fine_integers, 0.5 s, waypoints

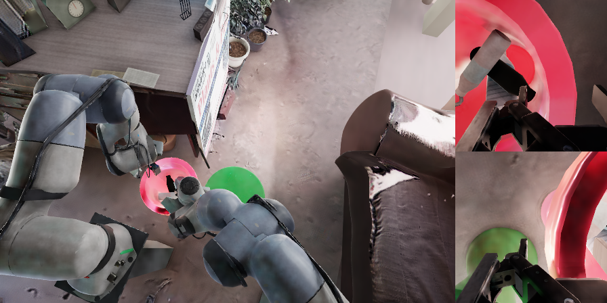R 244 230 -155, -7 15 -99, 40 91 11, 74. L 334 458 -144, -19 -5 -98, 39 91 -13, 74. Camera 124 -16 1041, 34 13 -93, 35 -94 0
24435,23016,-15509,-6061,-29715,-2074,7431,33364,45802,-14406,-6016,-28960,1377,7381

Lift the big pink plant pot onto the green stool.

24551,23274,-15509,-5588,-29757,-2100,3372,33294,45989,-15606,-5739,-29069,1295,3372
